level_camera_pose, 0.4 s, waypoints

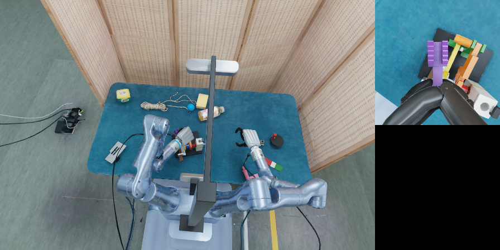R 301 1108 512, -78 59 21, -1 -35 94, 53, tips -35 94 119, -52 134 137, -52 87 95, -55 85 65, -70 83 53. L -16 1137 525, -16 98 15, 83 5 56, 13, tips 19 102 110, 43 110 135, 38 76 82, 48 74 63, 62 70 51. Camera 1297, 2 88 47, 100 -2 0
R575777378422559521499465594053t500500500i500500500m500500500r500500500l500500500 L496784381484598515583505556013t500500500i500500500m500500500r500500500l500500500

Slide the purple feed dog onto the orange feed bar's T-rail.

R579777377422559522499464593058i500499500 L513789361493597523597501526000
